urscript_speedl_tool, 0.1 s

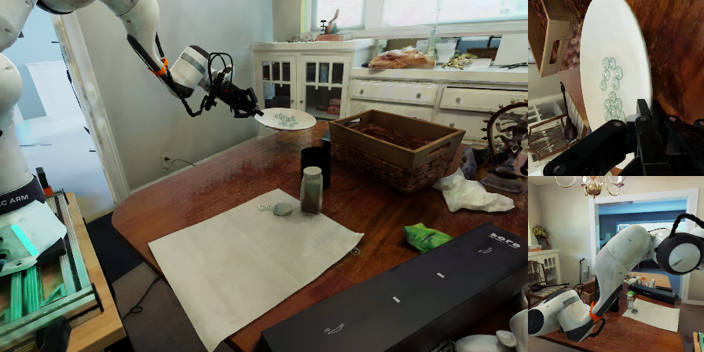R -31 267 1013, 79 53 -29, -50 85 18, 8. Camera 382, -3 46 89, 100 6 0

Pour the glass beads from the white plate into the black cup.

speedl(in_tool([0.000, 0.000, 0.000, 0.00, 0.00, 0.00]), a=5)
rq_move(254)
